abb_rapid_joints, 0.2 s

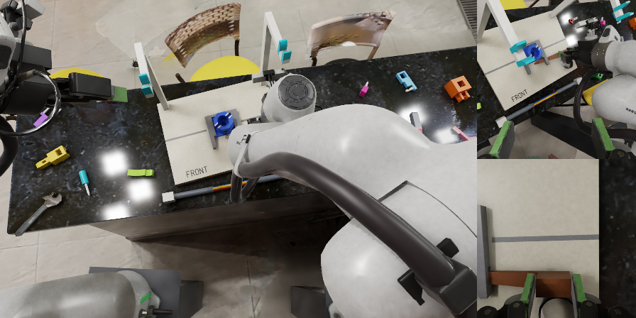R joints 63 19 -29 -141 30 172 -7, 474 -57 54, 25 8 -96, 27 -96 -1, 35. L joints 12 -54 1 -152 -37 108 24, 344 239 422, 32 -53 -78, -12 -85 52, 73. Camera 75 5 917, 32 2 -95, 4 -100 -1
T_ROB_R: MoveAbsJ [63.3,19.1,-29.1,-141.3,30.4,171.9,-6.9], vmax, fine, tool0;
T_ROB_R: g_MoveTo 35.2;
T_ROB_L: MoveAbsJ [12.4,-54.4,0.6,-151.8,-37.3,107.6,24.0], vmax, fine, tool0;
T_ROB_L: g_MoveTo 72.7;

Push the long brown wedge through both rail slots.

T_ROB_R: MoveAbsJ [60.3,18.5,-28.0,-141.8,30.8,172.1,-9.8], vmax, fine, tool0;
T_ROB_R: g_MoveTo 0.0;
T_ROB_L: g_MoveTo 72.8;
